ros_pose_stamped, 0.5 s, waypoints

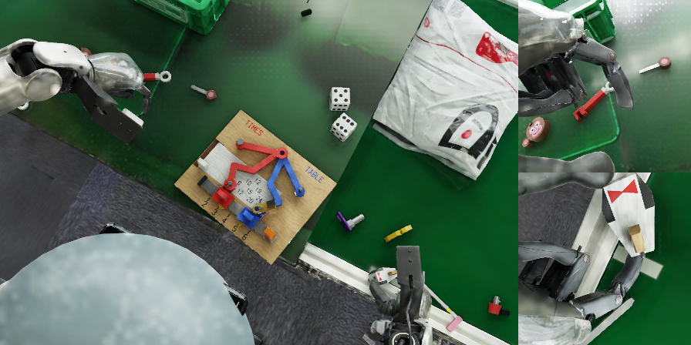R 355 -289 -30, 12 69 -72, 63 -61 -48, 55, tips 96 89 104, 40 159 136, 15 103 70, -4 109 76, -20 104 68. L 376 313 165, -26 -17 -95, -89 43 17, 38, tips 96 -103 97, 41 -149 134, 15 -102 70, -3 -112 70, -17 -107 70. Camera 141 -94 1157, 24 13 -96, 47 -88 0
right_pose: {position: {x: 0.3545, y: -0.2886, z: -0.0304}, orientation: {x: -0.880, y: -0.289, z: -0.177, w: 0.333}}
right_gripper: {position: 0.0546}
right_thumb: {thumb_x: 0.0959, thumb_y: 0.0887, thumb_z: 0.1040}
right_index: {index_x: 0.0395, index_y: 0.1594, index_z: 0.1363}
right_middle: {middle_x: 0.0148, middle_y: 0.1032, middle_z: 0.0696}
right_ring: {ring_x: -0.0036, ring_y: 0.1087, ring_z: 0.0762}
right_little: {little_x: -0.0196, little_y: 0.1044, little_z: 0.0681}
left_pose: {position: {x: 0.3761, y: 0.3128, z: 0.1647}, orientation: {x: 0.534, y: -0.831, z: -0.001, w: 0.158}}
left_gripper: {position: 0.0378}
left_thumb: {thumb_x: 0.0957, thumb_y: -0.1027, thumb_z: 0.0966}
left_index: {index_x: 0.0409, index_y: -0.1492, index_z: 0.1345}
left_middle: {middle_x: 0.0152, middle_y: -0.1016, middle_z: 0.0700}
left_ring: {ring_x: -0.0026, ring_y: -0.1120, ring_z: 0.0702}
left_little: {little_x: -0.0170, little_y: -0.1070, little_z: 0.0700}

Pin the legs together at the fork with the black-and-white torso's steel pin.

right_pose: {position: {x: 0.3598, y: -0.2550, z: 0.0103}, orientation: {x: -0.866, y: -0.316, z: -0.182, w: 0.341}}
right_gripper: {position: 0.0094}
right_middle: {middle_x: 0.0148, middle_y: 0.1032, middle_z: 0.0697}
left_pose: {position: {x: 0.3762, y: 0.3127, z: 0.1647}, orientation: {x: 0.533, y: -0.831, z: -0.002, w: 0.158}}
left_gripper: {position: 0.0426}
left_thumb: {thumb_x: 0.0955, thumb_y: -0.1031, thumb_z: 0.0966}
left_index: {index_x: 0.0408, index_y: -0.1483, index_z: 0.1343}
left_middle: {middle_x: 0.0152, middle_y: -0.1016, middle_z: 0.0701}
